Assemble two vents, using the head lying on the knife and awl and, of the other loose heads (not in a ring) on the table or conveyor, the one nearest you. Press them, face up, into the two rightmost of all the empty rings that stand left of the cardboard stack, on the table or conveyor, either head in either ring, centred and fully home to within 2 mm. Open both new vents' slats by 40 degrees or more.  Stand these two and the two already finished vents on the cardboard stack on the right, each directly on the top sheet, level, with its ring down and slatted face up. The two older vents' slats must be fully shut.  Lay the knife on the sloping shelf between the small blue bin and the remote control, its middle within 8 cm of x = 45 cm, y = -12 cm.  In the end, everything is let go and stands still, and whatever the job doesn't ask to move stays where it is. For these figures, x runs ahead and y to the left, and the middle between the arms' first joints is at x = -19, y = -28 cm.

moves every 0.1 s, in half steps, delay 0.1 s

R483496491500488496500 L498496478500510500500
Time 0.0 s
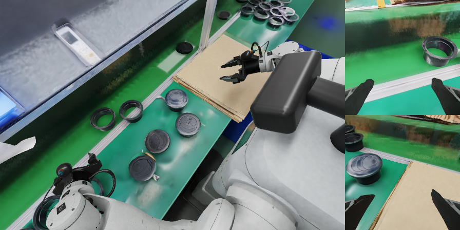C561 R559647391420556523528499596082e622632302 L413650286453559565581500559083e513643223

R465492485501476492500 L497490458498518500500
R440486473503458484500e559460581 L487488417494528499500
R423480464502446480500e566442617 L487482397494540499500
R416484457502440474500 L477480373492542501500
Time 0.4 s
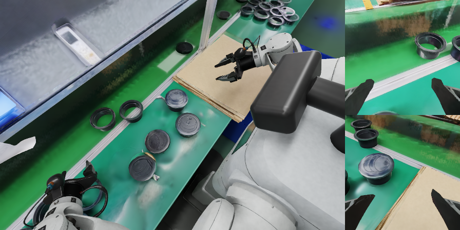C561 R550644388421561507506496600082e628627313 L413647277466560573590499543083e506639213

R414482457502438476500 L479478373492544501500e422418388
R414478461502440478500e501416660 L478478381492542499500e428394380
R419480465502444478500e487394660 L482482383490540499500
R446490476502460482500 L489490413492530497500
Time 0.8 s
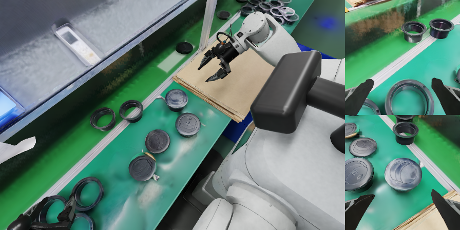C561 R532640379436573476463498593082e631613342 L410642254491561579599501511083e492624192

R465492487501474488500 L491496439492518497500e465410447
R481498494500488496500e491452539 L498502470494510499500
R494498500e503470516 L499506484
R504506500 L502506498
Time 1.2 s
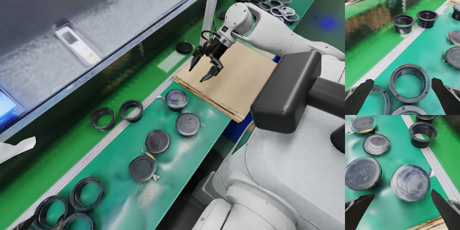C561 R525638376446577467448500586082e628601358 L409640244501564577600501498083e485609182

hold
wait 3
R484512481512490497491
R467522463522482494491
R444536430535466491475
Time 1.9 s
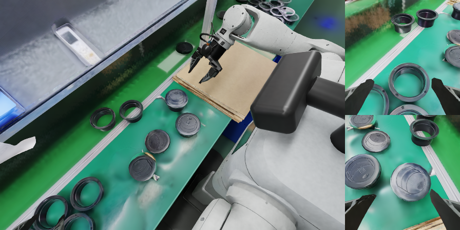C561 R522641373449581470444495582074e626598361 L409641244501564576600500498083e485608182

R431548413545458488479e439468559
R427554400549452486469e402540548
R411552393553448488479e363584540
R398548380551442486484e325580539
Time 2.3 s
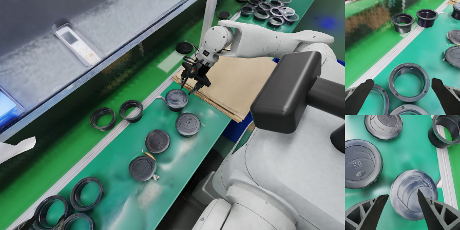C561 R512651361463591484425481564040e614597368 L409641244501564576600501498083e485608182

R398546380549442484493e302552531
R406546389545444480500
R415550399540446477500
R416550407538450477500
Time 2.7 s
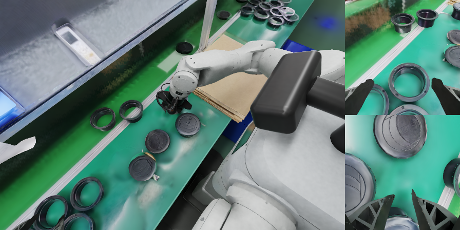C561 R493662338478597503405478522029e577607372 L409641244501564576600501498083e485608182

R419550416538454477500
R423550418532462477500
R423550420528468480500e347466394
R441536441519478484500
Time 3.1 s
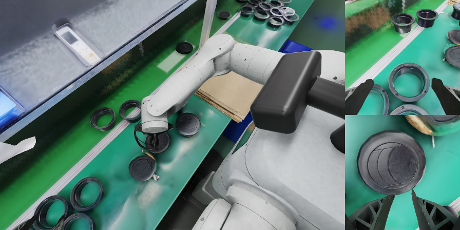C561 R477673318490597521401493488029e540598362 L409641244501564576600501498083e485608182

R457524463513486491500
R481512486506494496500
R495504492e487488491
Re494486500
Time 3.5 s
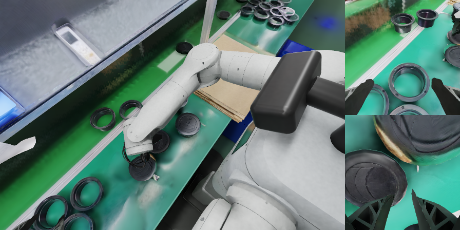C561 R470677311494596527402500479029e527596350 L409641244501564576600501498083e485608182

R496496504
hold
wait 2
R497518506
R497540512500496500500
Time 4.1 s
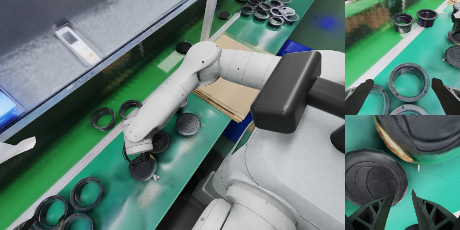C561 R469678312494596527402500479029e526595350 L409641244501564576600501498083e485608182

R501544512
R503536510e494490497
R500530506e488482495
R497524510
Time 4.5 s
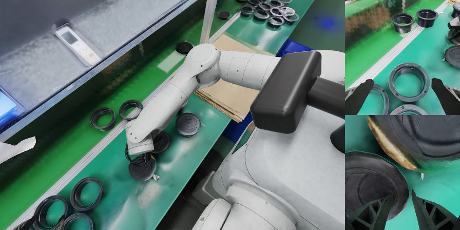C561 R469685313494596526403500477029e526596349 L409641244501564576600501498083e485608182

R500516506
R502508500
R502504498500500500472e492486497
R502502500500500500472e492484499
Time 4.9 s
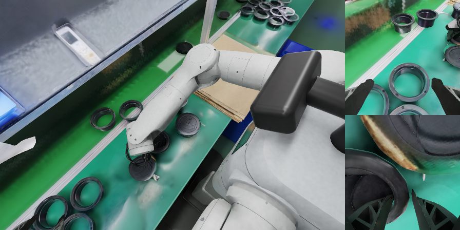C561 R470688313494596526402500478018e525595348 L409641244501564576600501498083e485608182

R498498504502498500483
R500500500500498500483
R502502498500500500483
R502484498
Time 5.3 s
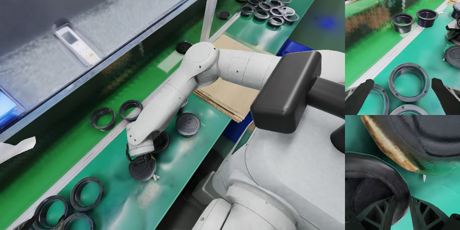C561 R469688314494596527403500477018e525594348 L409641244501564576600501498083e485608182

R502466496
R498460496
R498464500
R500480500e492468503
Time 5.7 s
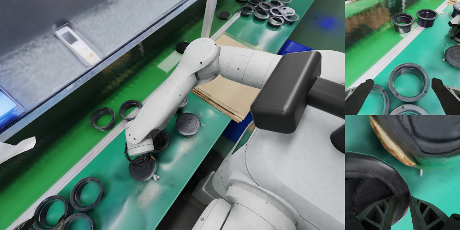C561 R469682313494596527403500477018e524591349 L409641244501564576600500498083e485608182

R500492502e494474499
R498498504
hold
hold
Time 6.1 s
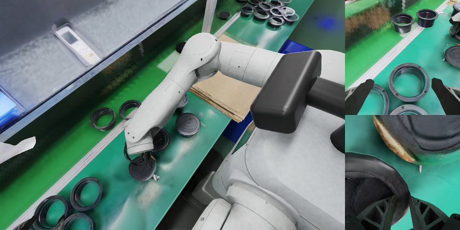C561 R470680313494596527403500477018e523587349 L409641244501564576600500498083e485608182

hold
R489484517500488500490
R479468532500478500490
R461444561500464502490
R452430576500452502490
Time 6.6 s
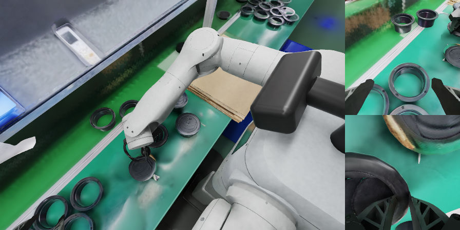C561 R467676317491596526406501465018e525583352 L409641244501564576600500498083e485608182

R440440597500446502490e530436544
R436456602500442502490e529452536
R439490609502448502490
R442518603502452502490
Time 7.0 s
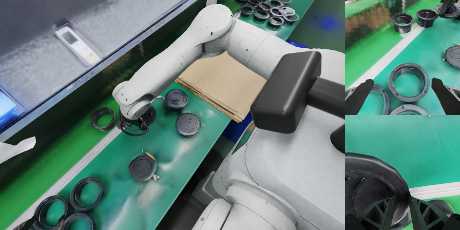C561 R453666337479596518433499426018e530574360 L409641244501564576600500498083e485608182

R462526579502466500490
R477522558502480498490
R488512527500492498490
R497504510e502512502
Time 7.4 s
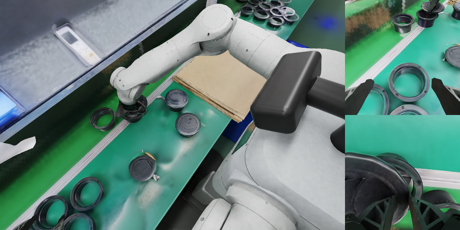C561 R447670348476596515447500415018e532574361 L409641244501564576600500498083e485608182

Re502510502
hold
R500502504
R500502504
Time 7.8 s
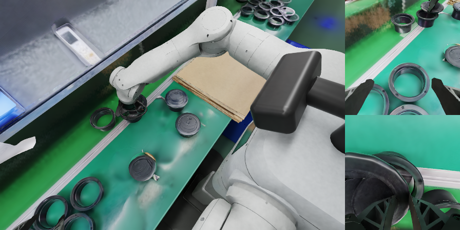C561 R447670348476596514447500415018e531576361 L409641244501564576600500498083e485608182

hold
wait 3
R483502485
R463504471
R469512468
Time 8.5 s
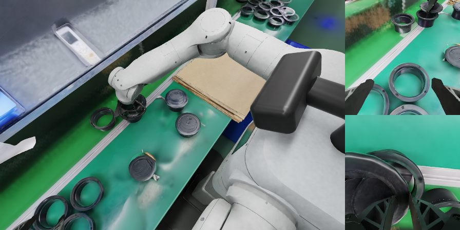C561 R445671347477596515447500415018e530577360 L409641244501564576600500498083e485608182

R485522483
R496522494
R500518496
R500514498
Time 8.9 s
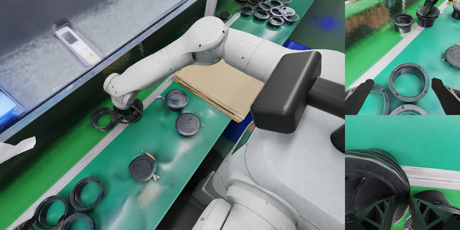C561 R442674344477596514447500415018e527579356 L409641244501564576600500498083e485608182

R500514498
R500514496
R500516498
R500512496
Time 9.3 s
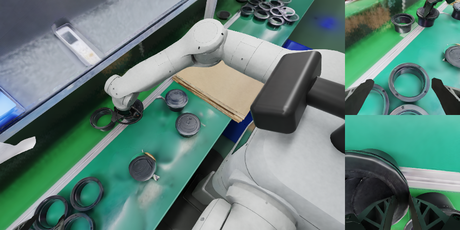C561 R441676345477596514447500415018e526581355 L409641244501564576600500498083e485608182

R502506498
R502504496
R502504496
R502504496
R502504496
R502504496
R502504496
R502508496
R502510496
R504512496
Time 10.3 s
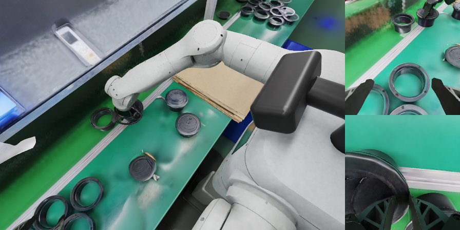C561 R441677345476596515447500415018e526581355 L409641244501564576600500498083e485608182

R500500500
hold
R502498500
hold
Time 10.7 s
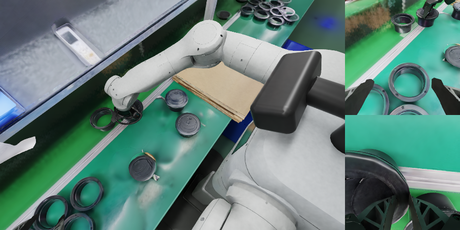C561 R441677345476596514447500415018e526581355 L409641244501564576600500498083e485608182

R500500500
R500482500
R500464500
R498454500
R496458498
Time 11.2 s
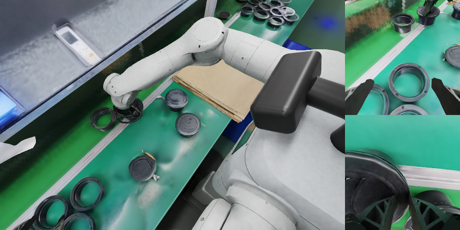C561 R441673345477596515447500415018e527579355 L409641244501564576600500498083e485608182

R498474498
R498488498
hold
hold
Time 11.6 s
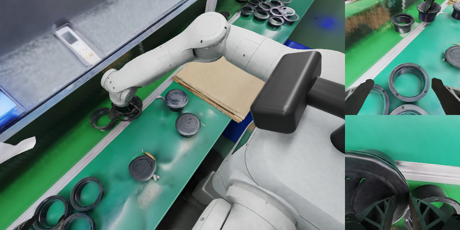C561 R441669345477596514447500415018e528576357 L409641244501564576600500498083e485608182

hold
R520484504
R543470508
R574450518
R596436518
R607440533
